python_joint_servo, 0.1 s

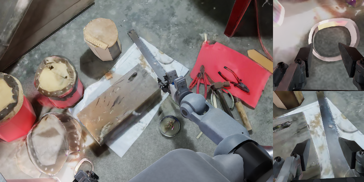R joints -85 62 27 102 38 -26 19, 439 -360 168, 73 -13 -67, -17 -99 0, 48. L joints 71 -51 25 -101 -67 1 -58, 287 189 59, 52 12 -84, 24 -97 1, 40. Camera 88 35 1452, 27 -19 -95, -57 -82 0
right.servo_j([-1.478, 1.077, 0.469, 1.779, 0.664, -0.447, 0.336])
right.gripper.move(0.048)
left.servo_j([1.248, -0.894, 0.432, -1.767, -1.164, 0.011, -1.007])
left.gripper.move(0.040)

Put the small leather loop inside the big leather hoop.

left.servo_j([1.248, -0.848, 0.407, -1.748, -1.193, 0.008, -0.952])
left.gripper.move(0.041)
